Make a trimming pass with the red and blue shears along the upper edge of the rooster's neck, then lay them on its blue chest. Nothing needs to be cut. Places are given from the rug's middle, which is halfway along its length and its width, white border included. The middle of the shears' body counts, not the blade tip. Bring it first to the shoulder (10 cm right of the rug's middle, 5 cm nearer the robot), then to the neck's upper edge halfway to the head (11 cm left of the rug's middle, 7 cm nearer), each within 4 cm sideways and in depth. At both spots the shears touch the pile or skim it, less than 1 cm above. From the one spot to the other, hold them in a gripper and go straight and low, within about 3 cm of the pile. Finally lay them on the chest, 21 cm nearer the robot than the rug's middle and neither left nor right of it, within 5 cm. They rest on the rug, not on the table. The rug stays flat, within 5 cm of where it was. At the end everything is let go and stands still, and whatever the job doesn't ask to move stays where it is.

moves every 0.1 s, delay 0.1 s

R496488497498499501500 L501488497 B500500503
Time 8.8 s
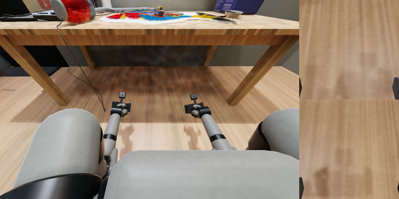C546 R584658386512568573598480503089e574604270 L443655387488566574598518501089e454604269

R495476493497499501500 L504477493
R490461491496498502500 L505461489
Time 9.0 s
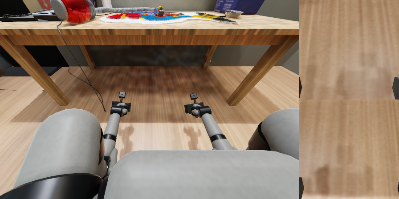C546 R582653385511569571598481504089e575603269 L444650387488565575598517500089e453605268

R488457487494497502500 L504457485
R487456485494497502500 L503456484
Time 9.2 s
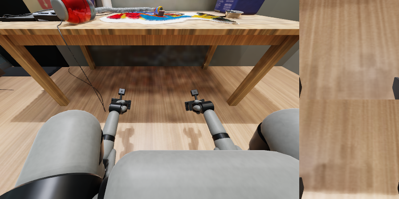C546 R579644383508573568598483507089e577603268 L446641384489565575599517500089e452605265

R488456487494497502500e504497503 L502456484e501503492
R489459489495498502500 L502460486e503503495
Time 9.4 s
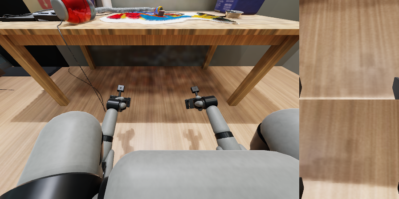C546 R575637378504577564598486511089e578603268 L446631381488566575598518500089e452605264

R493459493497499502500 L503465488
R493461494497499502500 L504468490
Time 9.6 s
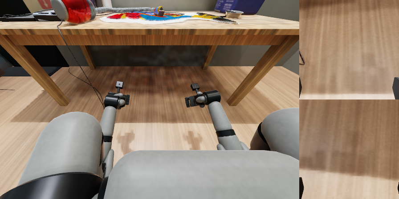C546 R574629376503579561598487512089e578602270 L446624379487566574598518501089e452606263

R491462493496498502500 L504465491
R491460494497498502500 L504463492
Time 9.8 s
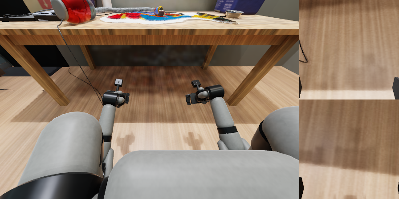C546 R572624374501581559598488514089e579601272 L447619377487566574598518501089e451605264

R491460495497499502500 L504460495
R497460496499498500500 L504459496
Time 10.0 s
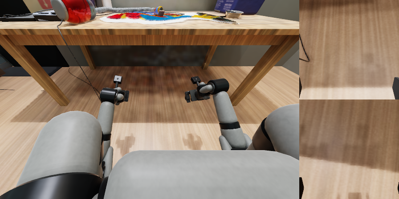C546 R567616372496583556598493517089e581597275 L448611375487566574598518501089e451604265

R503474497497501499500 L502474497
R502472497499499500500 L502469498
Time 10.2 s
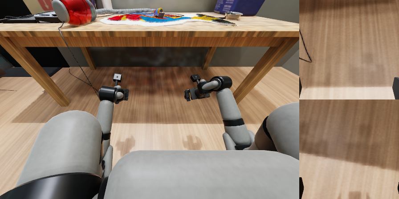C546 R567615372495583555598493519089e583596276 L448610374487566574598518501089e451605265

R499478497497501500500 L501479498
R497473497498498501500 L502475495
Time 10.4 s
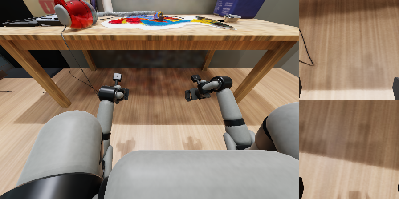C546 R567615371495584555598494519089e584596276 L448610374488565575598518501089e451605265

R497480497496501500500 L502483496
R496474497498498501500 L502474496
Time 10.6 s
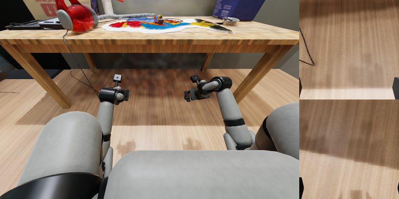C546 R566617371493584553598495520089e584596276 L449611374488565575598517501089e451605264

R498479497496502499500 L503482496
R497474498498499501500 L503475496
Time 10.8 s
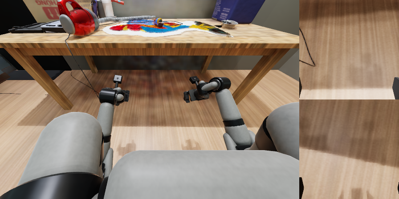C546 R565618370492585552598496521089e584596276 L449612373488565575599517501089e452606263

R497480497496502500500 L502482497
R496474498498498501500 L502474497
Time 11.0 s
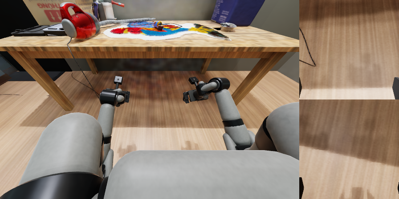C546 R564619370491586550598498522089e583596276 L449613373489565575599517500089e452606262

R498480497495502499500 L502482497
R495474499497498502500 L502475498
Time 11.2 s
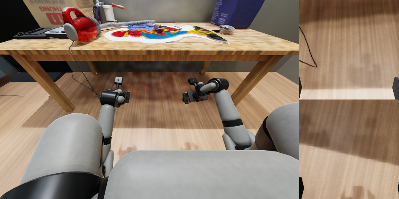C546 R563621369490587549597498523089e583596276 L450614372489565575599517500089e452606261

R497479499497500500500 L502482497
R499484500497502498500 L501490499
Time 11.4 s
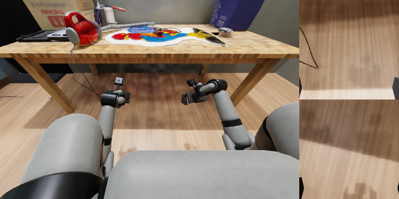C546 R561623369488588546597501524089e583596276 L450615372488565575599517500089e452607260

R499479500497501499500 L502483497
R497480500497501500500 L501487496
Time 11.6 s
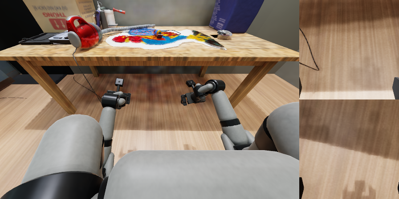C546 R561625369489589545597500523089e582596276 L450618372489565575599517500089e453607260

R496471500497501500500 L502475498
R495464502499497502500 L503466498
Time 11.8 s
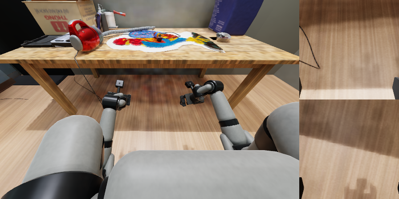C546 R560628368489590542597502523089e582596277 L450619372489565575599517500089e453607259

R496469501498500500500 L502476498
R499469503501501499500 L503472500
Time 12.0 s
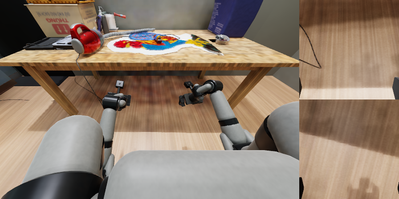C546 R559625369486589542597503526089e582596277 L450620372488566574599517500089e453607259

R499480499498503498500 L503480499
R495475499500501499500 L502474499
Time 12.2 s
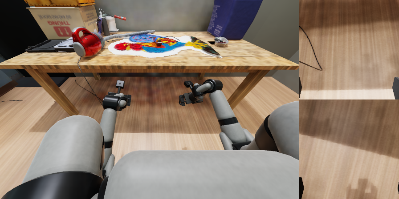C546 R558626369487590542597503525089e582596278 L451619372488565575598517500089e453607259

R497480499498502498500 L502483498
R496473499498502499500 L502475499
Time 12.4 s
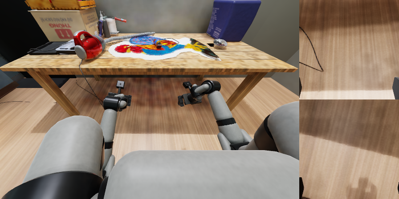C546 R557628369487590542597503524089e580597278 L451620372488565575598518500089e453608258

R494466501501499500500 L503469498
R496472500499502499500 L503475499
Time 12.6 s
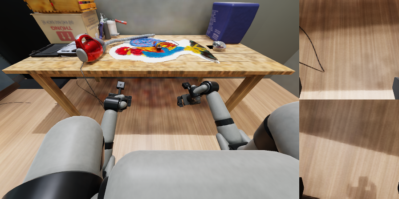C546 R556628369487590542597503525089e579597278 L451622371488566574598517500089e453608258

R495471500500501499500 L504473500
R497479499498502498500 L503479500e509472497
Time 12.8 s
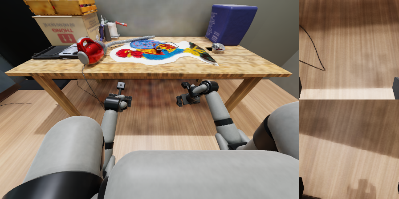C546 R554629369486590542597503525089e578597278 L452621372488565575598517500089e454608258

R496474498498502498500 L502474500e508472499
R495467500501500500500 L506469498
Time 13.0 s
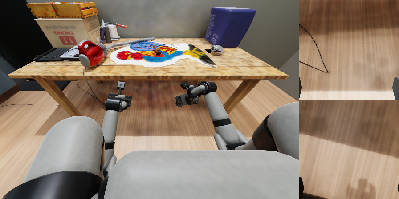C546 R553630369487590541597503524089e577598278 L451622372486564575598519502089e455608258

R496473499499502499500 L506476499
R496472501500501499500 L505474500
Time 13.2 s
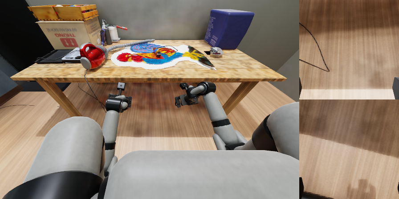C546 R552629369487590543597503525089e576598278 L451623371486565574598519501089e455608258

R496480499498502498500 L505480501
R496473499 L505475500
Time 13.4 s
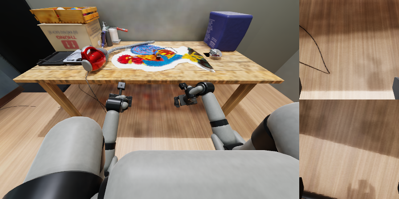C546 R551630369487590542597502524089e575599278 L452622372487564575598518501089e456608258

R494467500501499500500 L505468499
R496473499499501499500 L504475499
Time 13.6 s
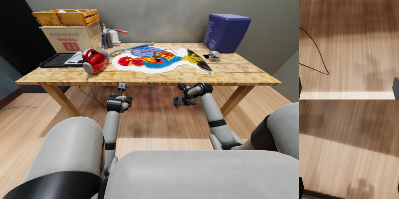C546 R550631369487590542597503525089e574599278 L452624371487566574598518501089e456609258

R496471500500501500500 L505472501
R497479499498502499500 L504479501
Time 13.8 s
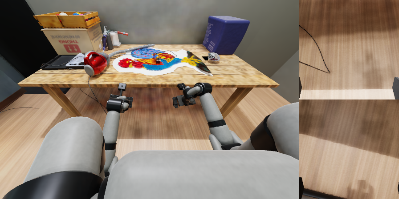C546 R549631369487590542597503524089e573600278 L453623372488565575598518500089e456609258

R496474499 L503474501
R494467501501500500500 L503467501
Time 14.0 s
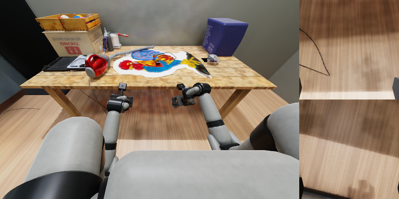C546 R548632369487590541597503524089e572600278 L453624372488565575598517500089e456609258

R496473501500501499500 L503475501
R495470502 L503471503
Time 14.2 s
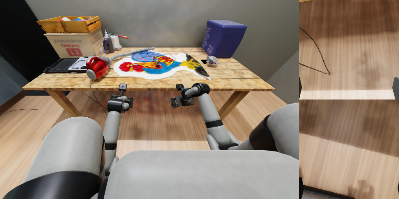C546 R546632369487590542597503524089e571600278 L454625372488566574599517500089e456609258

R493467505501500499500 L503464504
R496473504499502498500 L503473503
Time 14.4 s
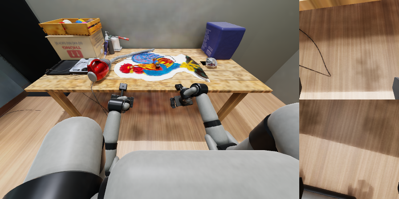C546 R545632369487590541597503524089e570600278 L454625373488566575599517500089e457609258

R496471507 L502469505
R494465511 L503466505
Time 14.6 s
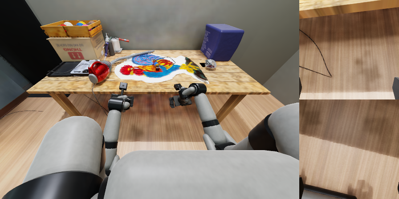C546 R544634370487591540597503523089e568600280 L454625373488565575599517500089e457608259

R492457517 L503459507e507467510
R492457522 L504455509e506467513
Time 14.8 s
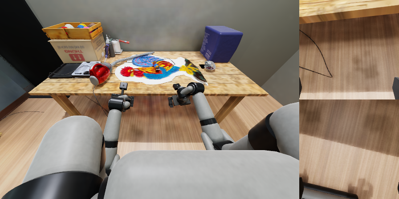C546 R542632373487590541597503524089e566599282 L454622375487565575598518501089e458608261

R492460524 L506457509
R492462527 L506456511
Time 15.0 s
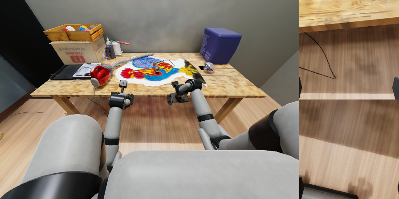C546 R540631377488591540597503523089e564597287 L454620376486565575598519502089e458608263

R492463529 L506457512
R497478519 L506474509
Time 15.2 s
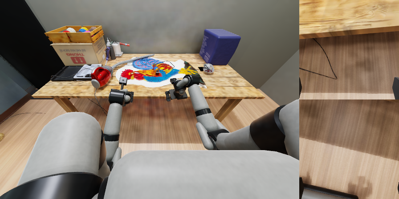C546 R538628380488591540597503523089e563594290 L454616377486566574598519502089e458607266

R501489508 L506490504
R503497503 L506499500
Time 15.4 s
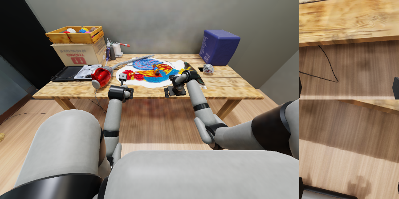C546 R537624384488591540597502524089e561591293 L454612379486565575598519502089e458606269

R504500502 L505501499
R504500502 L505502499
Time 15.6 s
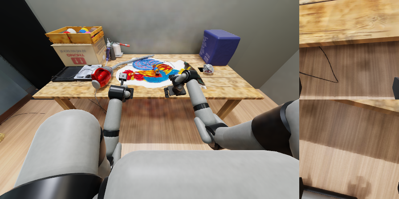C546 R537625384488591540597502524089e561591293 L454612379486565575598519502089e458605269

R504500501 L503502500
R503499501 L502501500
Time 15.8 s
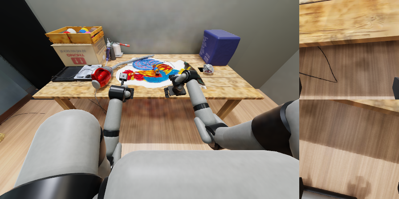C546 R537625384488591540597502524089e561591293 L455612379487565575598519501089e458605269

R502499501
R501499501
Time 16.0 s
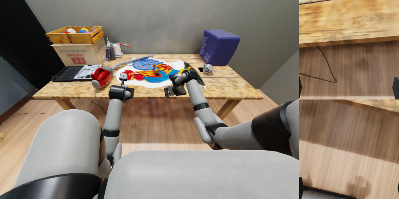C546 R537625384489591541597502523089e561591293 L455612379487565575598518501089e458605269

hold
hold
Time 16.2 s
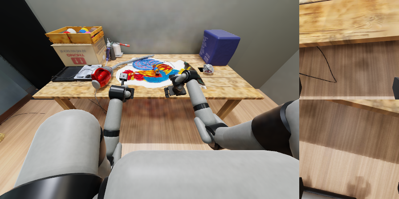C546 R537625384489591541597502523089e561591294 L455612379487565575598518501089e458605269

hold
B505501500
B510502500
B515502500
B518503500
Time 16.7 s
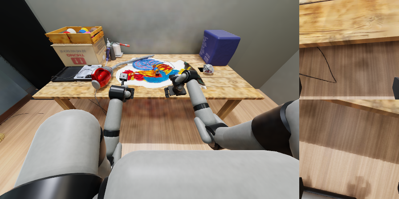C546 R537625384489591541597502523089e561591293 L455612379487565575598518501089e458605269

B519504500
B519504500
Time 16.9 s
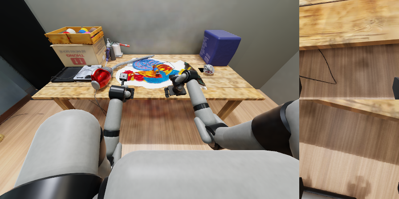C546 R537625384489591541597502523089e561591293 L455612379487565575598518501089e458605269

B518504500
B518504500
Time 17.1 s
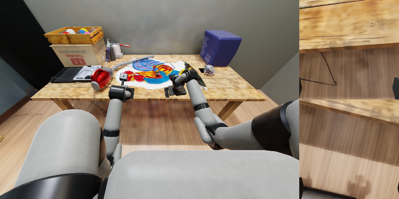C546 R537625384489591541597502523089e561591293 L455612379487565575598518501089e458605269

B518504500
B518504500
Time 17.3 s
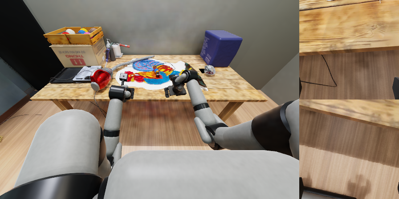C546 R537625384489591541597502523089e561591293 L455612379487565575598518501089e458605269

B519504500
B519504500
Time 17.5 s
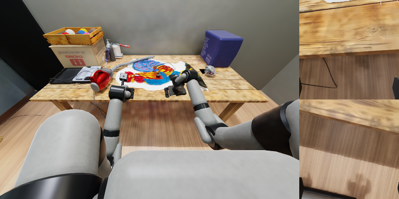C546 R537625384489591541597502523089e561591293 L455612379487565575598518501089e458605269

B519504500
B519505500
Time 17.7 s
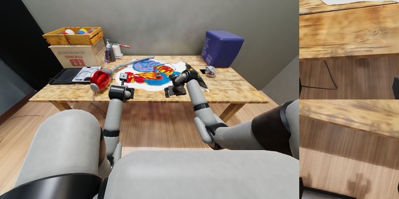C546 R537625384489591541597502523089e561591293 L455612379487565575598518501089e458605269

B518505500
B518505500
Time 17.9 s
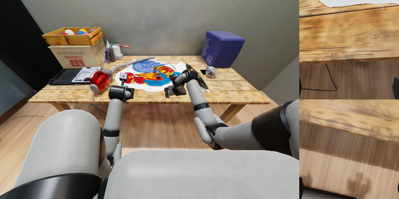C546 R537625384489591541597502523089e561591293 L455612379487565575598518501089e458605269

B518504500
B519504500
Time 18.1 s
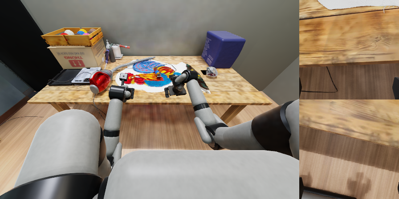C546 R537625384489591541597502523089e561591293 L455612379487565575598518501089e458605269

B519504500
B519504500
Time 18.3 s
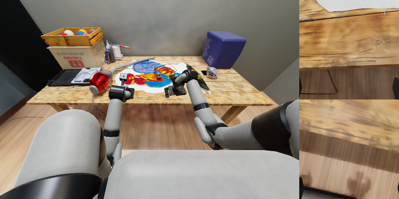C546 R537625384489591541597502523089e561591293 L455612379487565575598518501089e458605269

B519504500
B518504500
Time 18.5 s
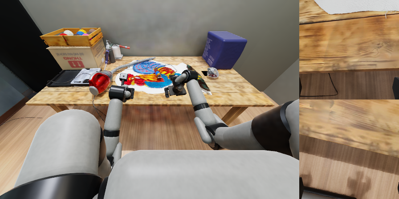C546 R537625384489591541597502523089e561591293 L455612379487565575598518501089e458605269

B518504500
B518504500
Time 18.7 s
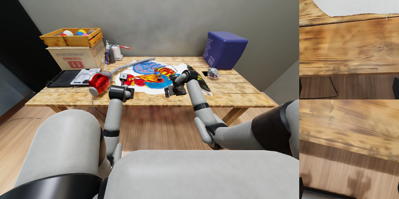C546 R537625384489591541597502523089e561591293 L455612379487565575598518501089e458605269

B519504500
B519504500
